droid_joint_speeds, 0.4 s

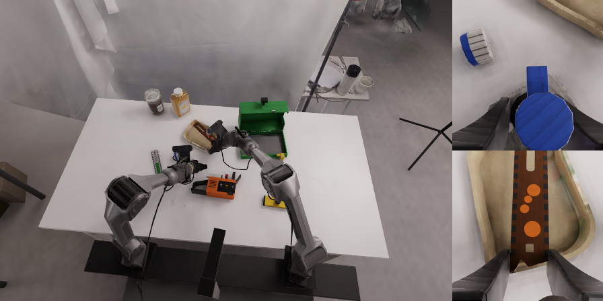R joints 48 139 -108 18 32 -28, 485 45 54, 39 44 -81, 74 -67 -1, 32. L joints -35 102 -50 58 26 -92, 360 157 56, 57 8 -82, 12 -99 0, 35. Camera -150 -30 1059, 51 2 -86, 6 -100 1

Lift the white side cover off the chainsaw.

[0.00, 0.01, 0.00, -0.01, -0.01, 0.01, 1.00, 0.00, 0.00, 0.00, 0.00, 0.00, 0.00, 1.00]
